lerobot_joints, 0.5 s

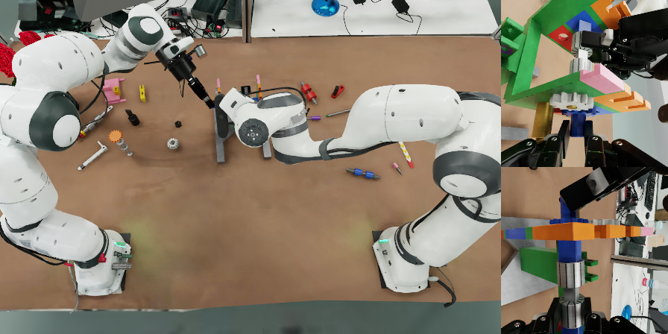R joints 36 13 26 -113 -66 132 9, 430 14 286, 72 7 -69, 69 7 72, 30. L joints -17 22 -6 -100 -48 90 59, 430 132 284, -60 -60 -52, -60 -9 79, 17. Camera -177 3 1172, 39 0 -92, -1 -100 0
{"right_j1.pos": 35.5, "right_j2.pos": 12.7, "right_j3.pos": 26.2, "right_j4.pos": -113.1, "right_j5.pos": -65.9, "right_j6.pos": 132.5, "right_j7.pos": 9.3, "right_grip.pos": 35, "left_j1.pos": -17.3, "left_j2.pos": 21.5, "left_j3.pos": -6.4, "left_j4.pos": -99.9, "left_j5.pos": -48.0, "left_j6.pos": 89.8, "left_j7.pos": 58.9, "left_grip.pos": 21}

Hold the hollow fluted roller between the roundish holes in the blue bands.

{"right_j1.pos": 35.6, "right_j2.pos": 12.9, "right_j3.pos": 26.4, "right_j4.pos": -112.5, "right_j5.pos": -65.3, "right_j6.pos": 131.7, "right_j7.pos": 8.7, "right_grip.pos": 57, "left_j1.pos": -17.5, "left_j2.pos": 21.9, "left_j3.pos": -6.3, "left_j4.pos": -99.5, "left_j5.pos": -47.8, "left_j6.pos": 89.4, "left_j7.pos": 59.1, "left_grip.pos": 38}
